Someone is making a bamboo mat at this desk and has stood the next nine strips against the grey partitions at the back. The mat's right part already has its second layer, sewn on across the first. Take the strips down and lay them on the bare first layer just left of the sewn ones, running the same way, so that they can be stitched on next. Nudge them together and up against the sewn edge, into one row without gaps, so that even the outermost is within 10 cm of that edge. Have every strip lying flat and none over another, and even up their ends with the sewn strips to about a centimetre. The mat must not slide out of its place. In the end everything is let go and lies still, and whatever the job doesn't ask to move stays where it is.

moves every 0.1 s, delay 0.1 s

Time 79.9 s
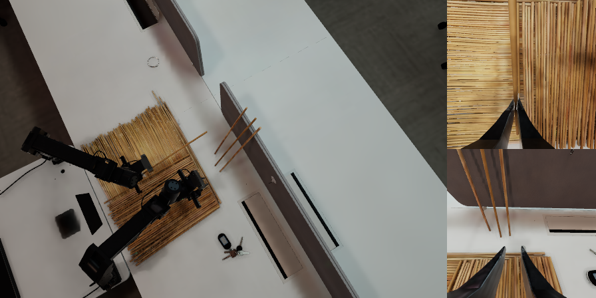C576 R479793288573554543551499414025 L406804294526596513550498414005

R507500514502501496500 L474505489496498508496
R509499512502501496500 L476507490496497508496
R513500514502501495500 L471510488496498509496
R515502516502501494500 L466512486496498510496
R510501511502501495500 L475507490497498507496
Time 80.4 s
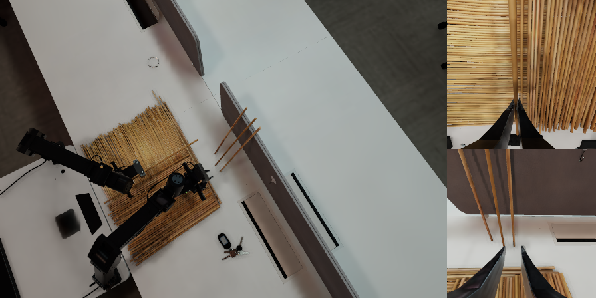C576 R485795297576547544551499414025 L391810287511599506552499414005

R509500509502501496500 L481507493498498506496
R509499508502501496500 L483508494498498505496
R509501506501501497500 L483509493498499505496
R508501504501501497500 L487507494498499504496
R507500503501501497500 L491505495498499502496
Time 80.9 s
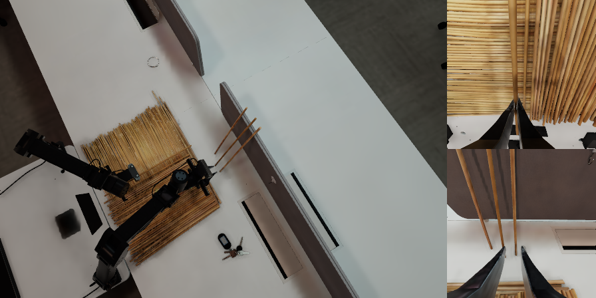C576 R488796300578543545551499414025 L385814284503600503553501415005

R506499502 L492504496499499502496
R506499502 L493503497
R506499502501501498500 L493503497499499502496
R505501501 L492504497
R505501501 L493503497499499502496
